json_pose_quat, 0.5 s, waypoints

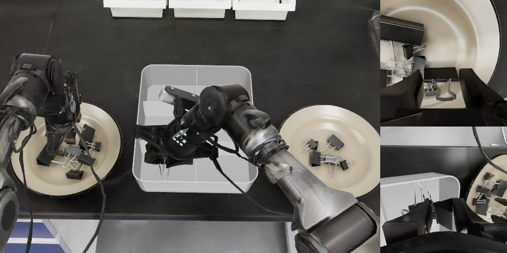R 404 81 99, 3 51 -86, -2 86 51, 26. L 482 262 78, 17 -1 -99, 98 -8 17, 39. Camera 3 18 853, 53 1 -84, 2 -100 1
{"right": {"position": [0.404, 0.081, 0.099], "rotation": [0.018, -0.003, 0.965, 0.263], "gripper": 0.026}, "left": {"position": [0.482, 0.262, 0.078], "rotation": [0.063, 0.734, 0.674, 0.059], "gripper": 0.039}}

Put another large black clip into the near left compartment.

{"right": {"position": [0.404, 0.089, 0.068], "rotation": [0.021, -0.003, 0.962, 0.271], "gripper": 0.014}, "left": {"position": [0.483, 0.260, 0.078], "rotation": [0.071, 0.732, 0.675, 0.063], "gripper": 0.038}}
